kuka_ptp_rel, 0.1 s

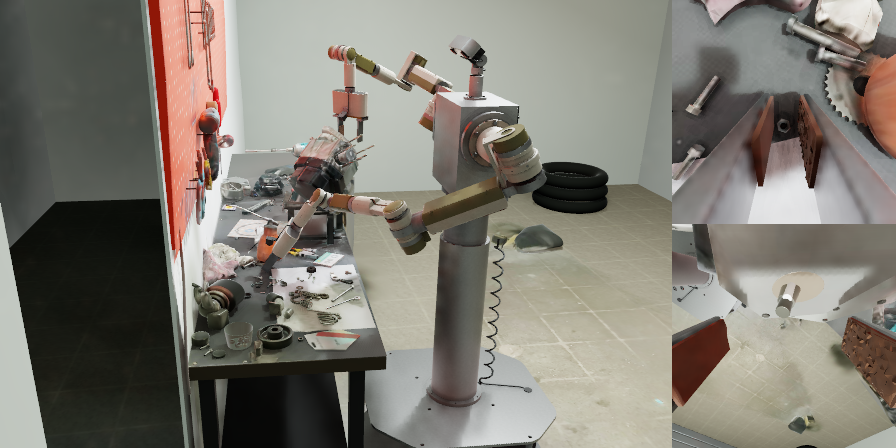R joints 28 12 -111 106 115 -5, 308 -480 360, -2 -2 -100, 66 -75 0, 84. L joints 28 110 -43 -32 60 -67, 630 -100 17, 56 -11 -82, -19 -98 0, 17. Camera 609 1837 867, -10 -93 -34, -99 11 0

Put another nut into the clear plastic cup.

L: PTP_REL {A1 -0.08, A2 0.35, A3 0.45, A4 -0.01, A5 0.22, A6 -0.22}
L: GRIP(16.3)
